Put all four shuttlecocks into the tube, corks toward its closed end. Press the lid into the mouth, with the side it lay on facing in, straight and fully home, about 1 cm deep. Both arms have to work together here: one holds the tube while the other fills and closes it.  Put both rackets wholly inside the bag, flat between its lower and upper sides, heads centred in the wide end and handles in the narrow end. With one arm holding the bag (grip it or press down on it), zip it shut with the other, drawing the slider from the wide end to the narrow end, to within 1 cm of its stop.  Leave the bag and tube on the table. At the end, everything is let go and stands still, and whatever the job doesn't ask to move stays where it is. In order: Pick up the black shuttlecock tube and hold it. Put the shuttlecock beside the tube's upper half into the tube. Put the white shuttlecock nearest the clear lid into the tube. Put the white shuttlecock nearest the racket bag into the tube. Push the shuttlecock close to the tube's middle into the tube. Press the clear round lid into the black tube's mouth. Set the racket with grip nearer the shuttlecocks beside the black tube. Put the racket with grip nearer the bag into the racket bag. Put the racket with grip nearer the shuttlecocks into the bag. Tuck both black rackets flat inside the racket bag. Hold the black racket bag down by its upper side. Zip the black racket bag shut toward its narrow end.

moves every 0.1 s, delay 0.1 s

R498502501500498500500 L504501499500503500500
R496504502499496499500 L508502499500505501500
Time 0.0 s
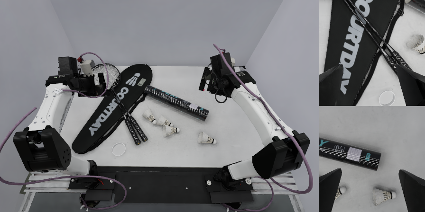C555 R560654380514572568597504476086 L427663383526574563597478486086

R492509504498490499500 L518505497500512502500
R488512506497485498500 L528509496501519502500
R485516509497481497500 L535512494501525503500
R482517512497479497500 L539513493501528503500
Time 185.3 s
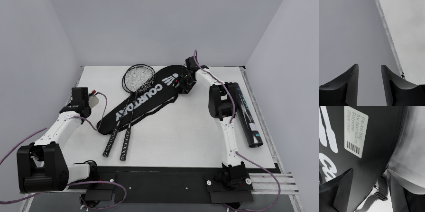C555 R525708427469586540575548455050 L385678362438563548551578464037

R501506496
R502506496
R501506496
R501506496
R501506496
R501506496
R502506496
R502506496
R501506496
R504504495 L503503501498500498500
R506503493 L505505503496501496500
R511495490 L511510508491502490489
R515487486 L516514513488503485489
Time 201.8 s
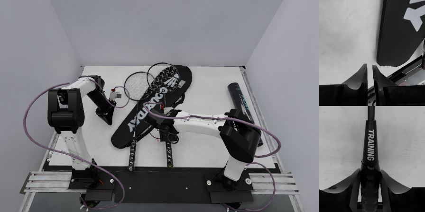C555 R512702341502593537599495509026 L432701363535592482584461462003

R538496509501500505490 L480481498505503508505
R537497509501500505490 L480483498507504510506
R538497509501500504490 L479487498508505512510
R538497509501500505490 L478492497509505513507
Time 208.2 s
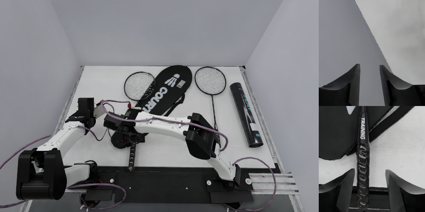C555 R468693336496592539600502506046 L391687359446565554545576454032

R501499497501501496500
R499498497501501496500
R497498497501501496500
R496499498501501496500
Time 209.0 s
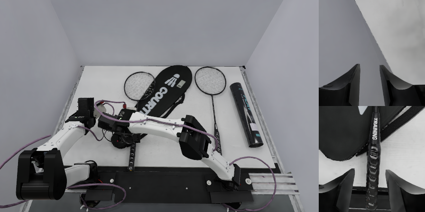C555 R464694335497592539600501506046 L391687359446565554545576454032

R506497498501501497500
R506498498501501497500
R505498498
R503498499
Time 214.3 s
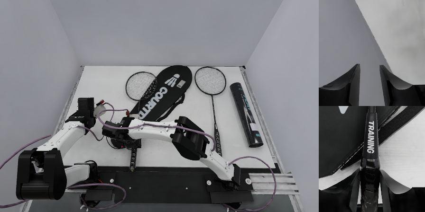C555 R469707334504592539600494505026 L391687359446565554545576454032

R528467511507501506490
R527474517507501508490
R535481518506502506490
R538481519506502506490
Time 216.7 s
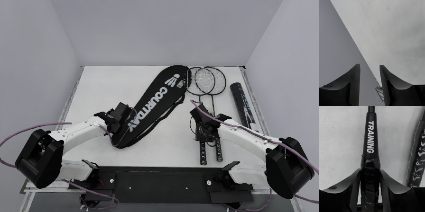C555 R552702341505592539600496497026 L425690355450566556546575453032

R500494508504496504490 L525503482500494505500
R496494508503497504490 L524502480500494505500
R493494507503497504490 L521501483500495506500
R493494507503498504490 L524501482500496506500
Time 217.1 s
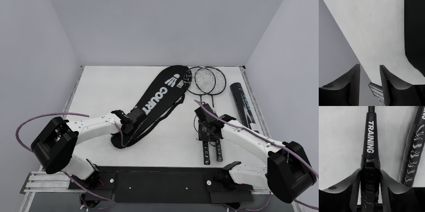C555 R554702341505592540600496499026 L437692352450566556547575454032

R493494507503498505490 L524500482500496506500
R493494507503499505490 L520499484500497506500
R493494506503499504490 L524500483500498506500
R494494506503499503490 L522500482500497507500
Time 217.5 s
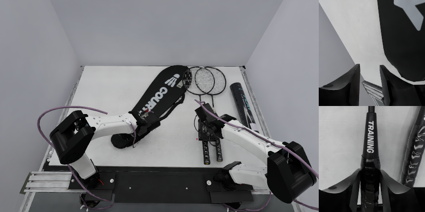C555 R553702341503592539600497500026 L447693350449566556548575455032

R496494506503500502490 L521500483499497507500
R497495506504500502490 L519501483498498507500
R498495506503500501490 L512500484498497507500
R498496505 L509499485497498507500
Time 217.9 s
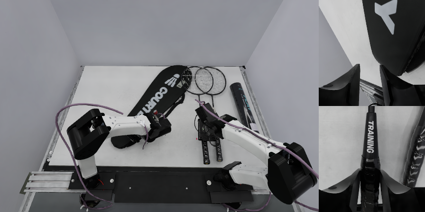C555 R552701342501591541600499501026 L457694347449565557549576457032

R499498503 L506499486497499507500
R500499502 L502499486497499507500
R500499502 L499499488497499507500
R500499502 L498499489497499507500
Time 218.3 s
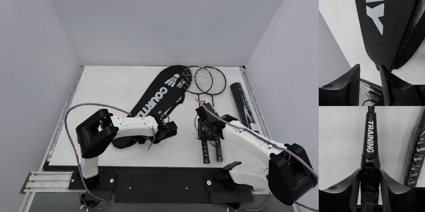C555 R552701342500591542600500501026 L463694346448565556550576458032

R500499502 L498499489497500508500
L498499489497500508500
L499499489497501508500
L497498490497500508500
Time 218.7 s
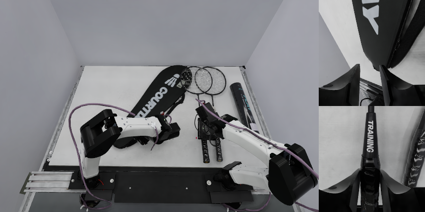C555 R552700343500591542600500501026 L465695345448565556550576458032

L494498491497500508500
L492497491497500508500
L490497491497501508500
L490497492497501508500
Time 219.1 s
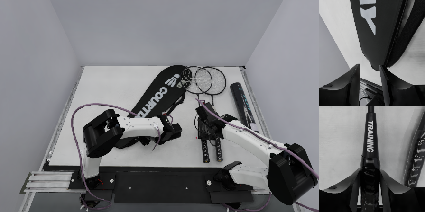C555 R552700343500591542600500501026 L467695345448565555550576459032

L491498492497501508500
L490498492497501508500
L491498493497501507500
L493498495498500505500
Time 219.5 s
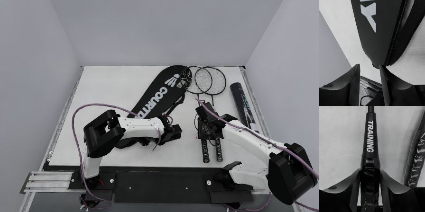C555 R552700343500591542600500501026 L466695344446564555548577457032

L494499497499500503500
L496500498
L498501499
L498501499
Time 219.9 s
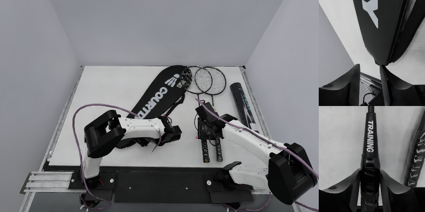C555 R552700343500591542600500501026 L465694343444563554545578456032

L498501500
hold
hold
hold
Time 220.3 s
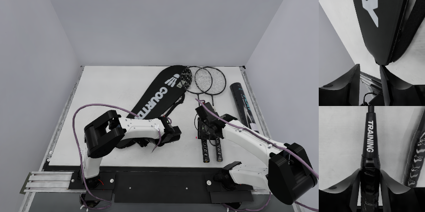C555 R552700343500591542600500501026 L464694342444563554545578456032

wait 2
L501504501
L501508501
L501518502
L501527502
L502530503
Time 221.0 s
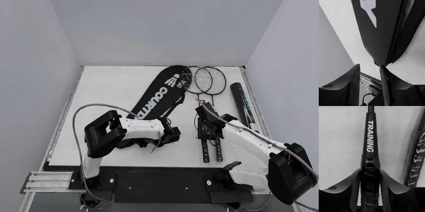C555 R552700343500591542600500501026 L463698342443562554544578456032

L503529503
L504520504
L504513504
L502507505
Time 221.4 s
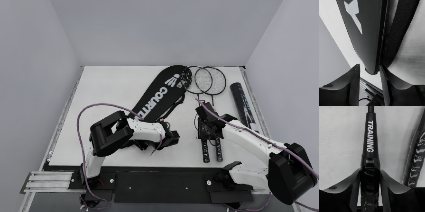C555 R552700343500591542600500501026 L463704342443562554544578456032

L500504506
L495503509
L491502512
L489500515
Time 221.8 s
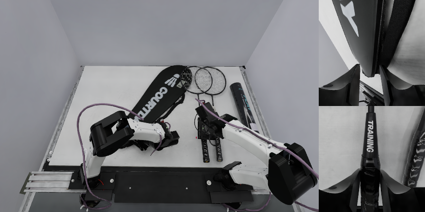C555 R552700343500591542600500501026 L463706342444563554544578456032

L490498516
L495495515502502498500
L499493513503502498500
L504489513504503498500
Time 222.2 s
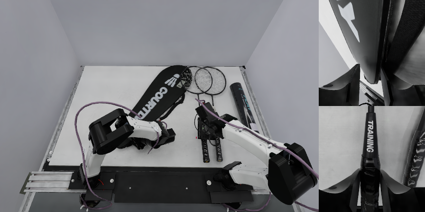C555 R552700343500591542600500500026 L459708345442563552543577454032

L506486514505504499500
L510483517506505500493
L514480521507506500493
L522481528507509499493
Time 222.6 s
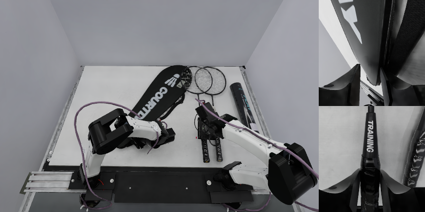C555 R552700343500591542600499500026 L459707346443562554541579453026

L527482534506511499500
L532487539505512499500
L535490544504513499500
L537494547503513500500
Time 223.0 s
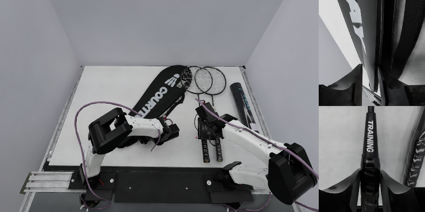C555 R552700343500591542600499500026 L468703354450561561537579451025

L536496547503514500500
L536496547503513499500
L536495547504513497500
L535493547505510491500
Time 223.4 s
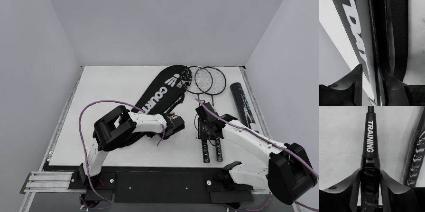C555 R552700343501591542600499500026 L477704364458562566531578446025

L534493545506508487500
L533492544507506481500
L534493542507505478500
L529493534506504481500
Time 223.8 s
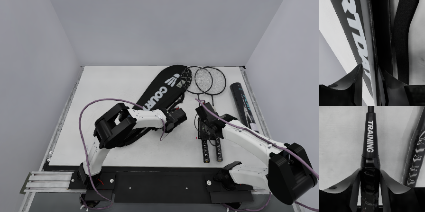C555 R552700343501591542600499500026 L482704373466563570534577447025

L529491531506504481500
L527490528506504482500
L526489528506503482500
L523488526506502483500
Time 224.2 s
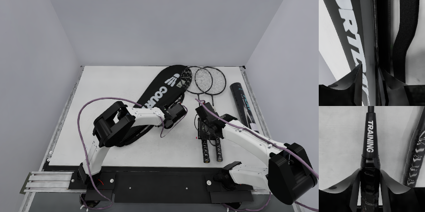C555 R552700343501591542600499500026 L488706379477566572543573447025

L520487524506502485500
L520486522506502486500
L519486521506502487500
L516486518505501489500
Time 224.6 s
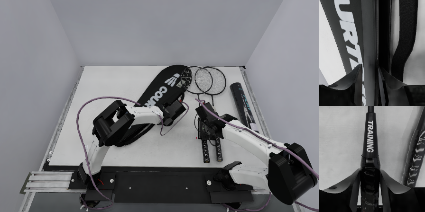C555 R552700343501591542600499500026 L490706382482566573548570447025

L513486516505501490500
L511486515505501491500
L511486514505501492500
L509486514504500493500
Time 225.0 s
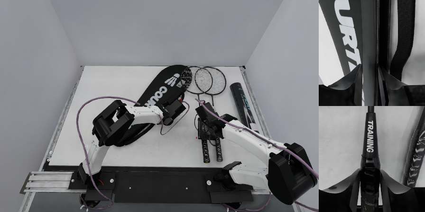C555 R552700343501591542600499500026 L492706383485566573550569448025

L508486513504500493500
L509488511504500494489
L510489508504500494489
L511491504503501496487
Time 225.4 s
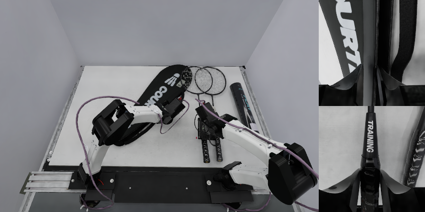C555 R552700343501591542600499500026 L492706384486566574551568448018

L511493502503501496494
L510493502503501497489
L509493502503500497491
L509493502503500497492
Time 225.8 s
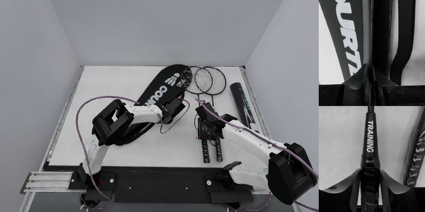C555 R552700343500591542600499500026 L492706385487566574551568448009

L509493502503499496493
L509493502503499496493
L508493502503499496493
L507494502503499496493
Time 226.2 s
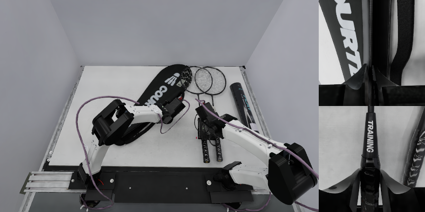C555 R552700343500591542600499501026 L493706385487566574551568448009

L505495502503499497493
L505496502502499497493
L504496502502499497493
L503496502502499497493
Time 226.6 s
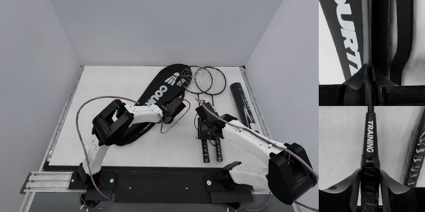C555 R552700343500591542600500501026 L493705385488566574551568448008

L501498501502499498493
L501498501
L500498501
hold
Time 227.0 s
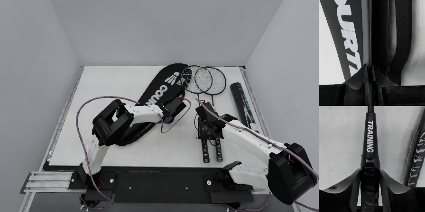C555 R552700343500591542600500501026 L494705385489565575553568449008

L498499501
L498499501
L498499501
L498499500
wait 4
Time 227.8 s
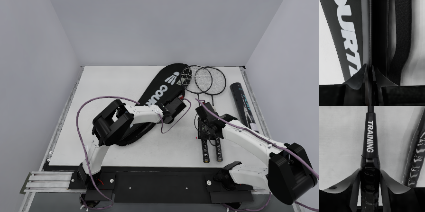C555 R552700343500591542600500501026 L495705385489565575553568449008

hold
hold
R501498497
R501496494501500500490
R503491488502500500490
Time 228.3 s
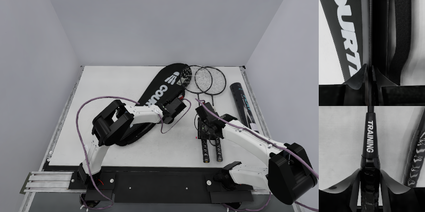C555 R552700343500591542600500501026 L495705385489565575553568449008

R504487483504500500490
R502487476504501500490 L499498499
R499489472505501500490 L499498497
R495495466504502499490 L499494494
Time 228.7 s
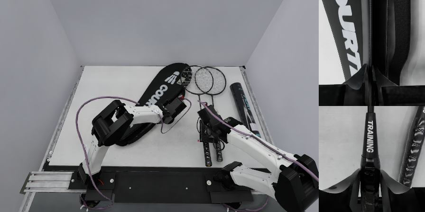C555 R552696336498590544600501503026 L495704385489564576554568450008

R494501462503504498490 L499490491
R498503474503505498490 L498493492
R498504475503508498490 L493494491497498503493
R498505472503509497490 L490497489497497504493
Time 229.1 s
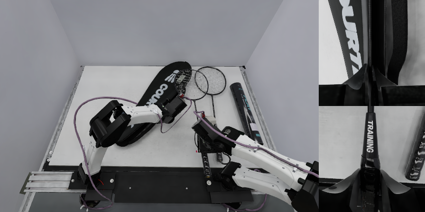C555 R548696325495589545600503505026 L496700384490563577556567452008

R501505476502508496490 L490499490496498505493
R499506471502507497490 L487499490496495505493
R501506470502509497490 L484499491497493505493
R503506475503508497490 L485499492497494505494
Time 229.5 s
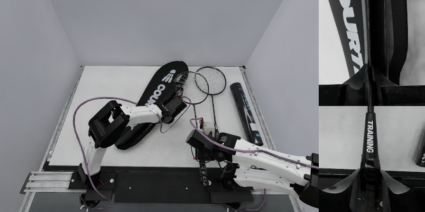C555 R545696317496589545600502504026 L494700383487563576558567454008

R501506474503508497490 L482498493497492504494
R500505473503510498490 L481497494497491504494
R502504479504508497490 L484497495498492504494
R497502478504508499490 L481497495498491504494
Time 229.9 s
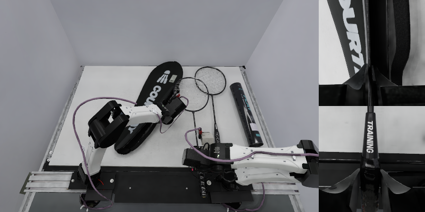C555 R542699306498590544600500504026 L491700380482564575561567457008

R493501477504509500490 L479497496498489504494
R487501473504507501490 L478500497498489504494
R480501472504505503490 L478504499498489505494
R479501476503506504490 L480510501497492505494
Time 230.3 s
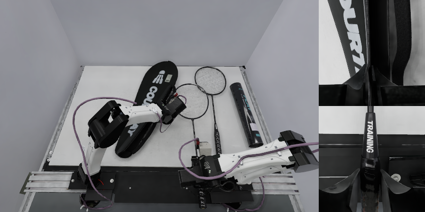C555 R541701297502590544600496503026 L489699379477564573565566462008

R480502479502506504490 L482514504497494506494
R482501484502505504490 L484516505497495506494
R484501486501504504490 L485517505497495506494
R486500487501502503490 L485517505497495506494
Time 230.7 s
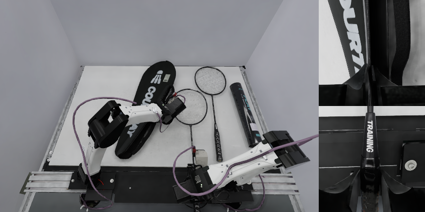C555 R536703290503589545600497499026 L488699379476564573566566464008

R487500488501501503490 L485518505497496506494
R488500489 L485519505497496506494
R491499493 L485519506497496506494
R493499494500500502490 L485519505497496506494
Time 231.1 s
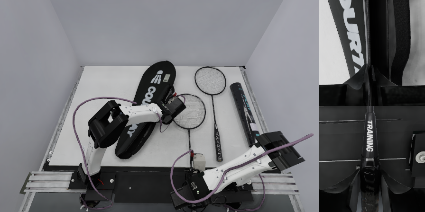C555 R533705286502589545600498499026 L488699379476564573566566464008

R494499493 L485519505497496506494
R493500491498499502490 L485519505497496506494
R494500491 L485519505497496506494
R494499491497498501490 L485518505497496505494
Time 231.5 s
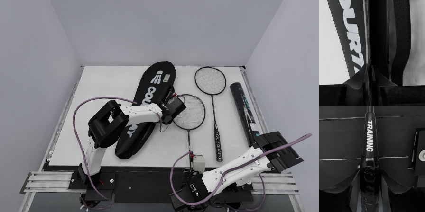C555 R532705286502590544600499498026 L487701379475564572565567463008

R496500490497498501490 L488512505498496504494
R496499491497498501490 L492503504500497502494
R497499492498498500490 L497498504
R497499493 L499497504
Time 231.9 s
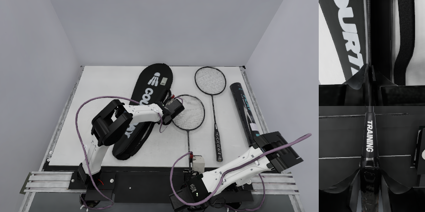C555 R532705285501590543600500498026 L484705379471565570564568463008

R497499493 L499497503
R497499493 L499497503
R497498494 L499497503
R498498497 L499497503
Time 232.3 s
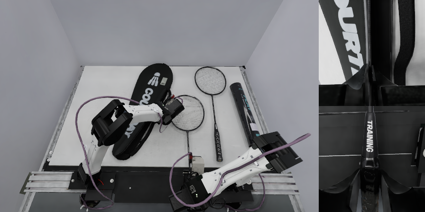C555 R532705284501590543600499499026 L484705379471565570564568463008

L499497503
L499497503
L499497503
L499497503
L500497503
L499497503
R499500499501499500490 L499497503
R496500497502499500490 L499497503
R490500494504498500490 L500497503
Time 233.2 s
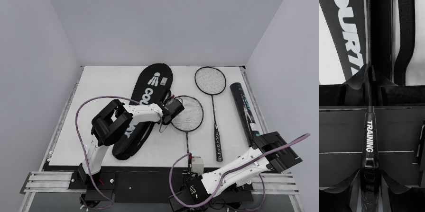C555 R531705283500591542600500500026 L484705379470565570564568463008

R484500493505498500490 L500497503
R479500495505500501490 L500497503
R476499497504501502490 L500497503
R475499499504502502490 L500497503
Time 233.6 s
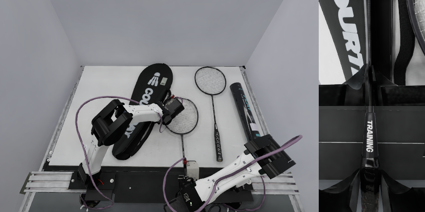C555 R526705279500590543600498504026 L484705379470565570564568463008

R475499500503501502490 L500497503
R476499502 L500497503
R478499503501500501490 L500497503
R480499505 L500497503
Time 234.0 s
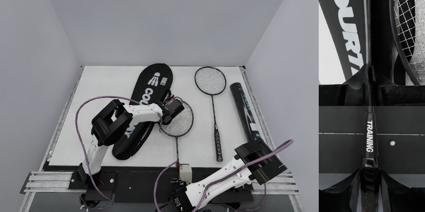C555 R519705276499591542600499504026 L484705379470565570564568463008

R481500506500499501490 L500497503
R483500507 L500497503
R484501507 L500497503
R486501506 L500497503
